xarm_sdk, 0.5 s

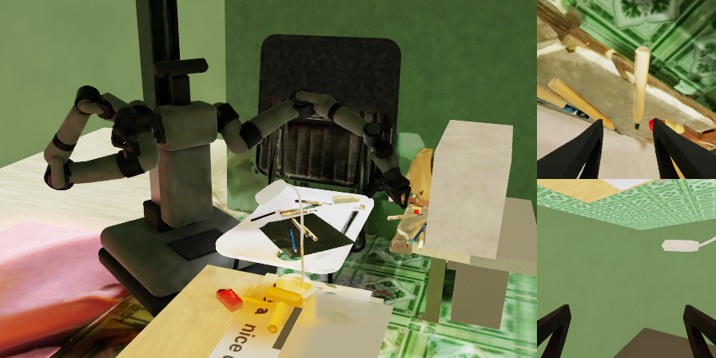R 324 -264 382, 93 0 -38, 2 100 5, 89. L 535 521 86, 16 30 -94, -91 41 -3, 40. Base. Camera 1600 -839 781, -75 57 -34, 61 80 0
right.set_servo_cartesian([324.4, -263.6, 381.5, 171.8, 67.5, 171.4])
right.set_gripper_position(843)
left.set_servo_cartesian([535.4, 520.9, 85.5, -178.4, 20.2, -113.8])
left.set_gripper_position(374)
base.move(0.0, 0.0, 0.0)

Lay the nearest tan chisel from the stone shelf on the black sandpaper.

right.set_gripper_position(841)
left.set_servo_cartesian([534.1, 536.8, 48.4, -179.4, 20.3, -113.9])
left.set_gripper_position(371)
base.move(-0.1, 0.0, 0.0)
